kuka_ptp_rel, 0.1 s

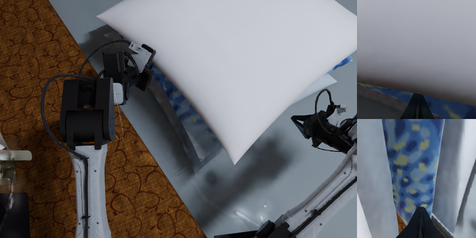R joints -51 153 74 -7 -54 7, 343 -384 291, 66 47 -58, -49 -32 -81, 0. L joints -5 161 93 23 30 24, 571 47 302, 59 -54 -60, -66 -75 2, 0. Camera 57 -4 1264, 32 -2 -95, -11 -99 -2

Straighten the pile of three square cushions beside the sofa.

L: PTP_REL {A1 0.03, A2 0.03, A3 0.04, A4 -0.05, A5 0.02, A6 0.02}
